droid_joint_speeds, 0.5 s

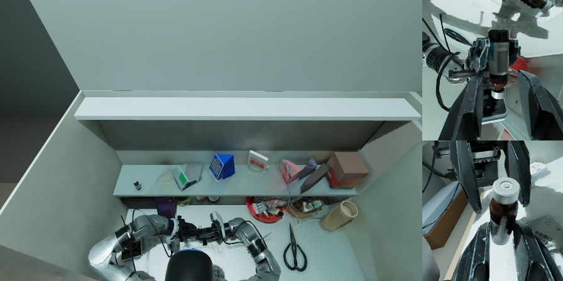R joints -33 -38 25 -4 56 36 64, 219 7 94, -18 98 -7, 86 13 -49, 17. L joints -89 78 -76 -24 73 -40 20, 232 13 121, 6 -82 -57, 85 34 -40, 27. Camera -44 -37 990, 65 -1 -76, -1 -100 1

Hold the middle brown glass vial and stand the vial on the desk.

[-0.01, -0.14, 0.00, -0.22, -0.24, -0.12, -0.10, 0.97, -0.39, -0.03, 0.05, 0.05, 0.00, -0.46, -0.01, 0.67]
